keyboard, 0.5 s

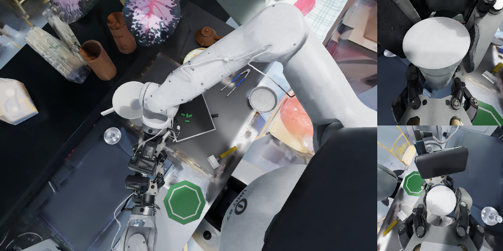R -136 691 27, -24 62 -75, -95 -1 30, 66. L -130 756 54, 8 19 98, 100 0 -8, 62. Camera 885, 0 97 24, 100 0 0

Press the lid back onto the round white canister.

R> d1 r6 w2 k11 j3 x41 L> x40
